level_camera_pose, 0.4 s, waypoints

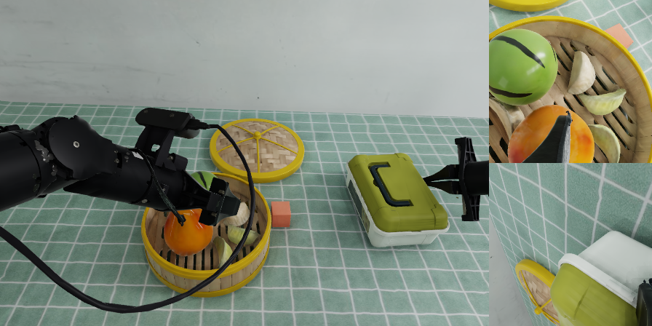R 363 470 477, -51 66 55, 3 65 -76, 0. L -47 366 336, 53 72 45, 80 -25 -54, 92. Camera 530, 2 67 74, 100 -2 0
R591617369449566555503565424000 L488592334553572545580475446092

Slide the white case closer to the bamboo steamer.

R581618370442567547515565425000 L501591337553574542584462461075
